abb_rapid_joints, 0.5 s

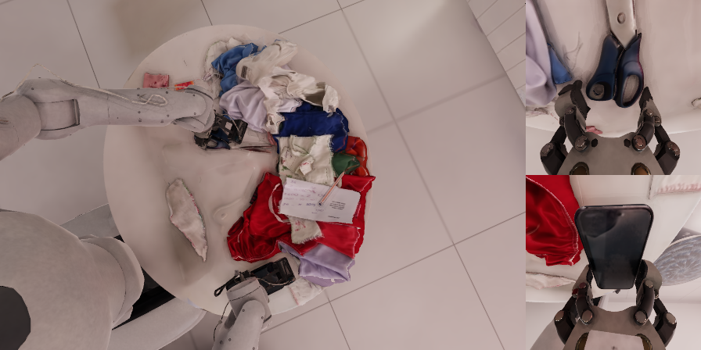R joints -69 -55 42 -97 -49 45 76, 288 -185 45, 1 0 -100, -1 -100 0, 81. L joints 64 -61 -53 -70 62 -24 -68, 361 293 9, 0 0 -100, -70 -72 0, 91. Camera 395 -33 1107, 6 12 -99, 90 -43 0
T_ROB_R: MoveAbsJ [-69.4,-54.5,42.2,-97.2,-49.2,44.6,76.4], vmax, fine, tool0;
T_ROB_R: g_MoveTo 80.9;
T_ROB_L: MoveAbsJ [64.1,-60.6,-52.8,-70.0,61.8,-23.6,-67.5], vmax, fine, tool0;
T_ROB_L: g_MoveTo 90.5;

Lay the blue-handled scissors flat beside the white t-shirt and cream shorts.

T_ROB_R: g_MoveTo 39.5;
T_ROB_L: MoveAbsJ [63.2,-60.4,-51.9,-69.1,61.1,-23.8,-67.0], vmax, fine, tool0;
T_ROB_L: g_MoveTo 105.7;
